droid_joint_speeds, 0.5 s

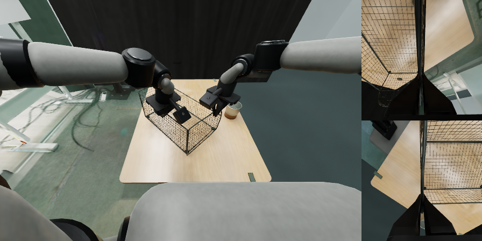R joints -81 54 -75 -113 4 5 -76, 424 -78 180, -9 11 -99, 73 69 1, 4. L joints -83 61 -80 -128 -19 15 -79, 419 128 181, 16 17 -97, -69 72 1, 4. Torso joints 382. Base. Camera 64 59 513, 70 0 -72, 0 -100 0

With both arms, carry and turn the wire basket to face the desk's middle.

[0.14, 0.01, 0.18, 0.26, -0.20, -1.14, -0.22, 1.00, -0.32, -0.38, -0.31, -0.50, 0.45, 1.69, 0.02, 1.00, 0.000, 0.000, 0.000, 0.000]
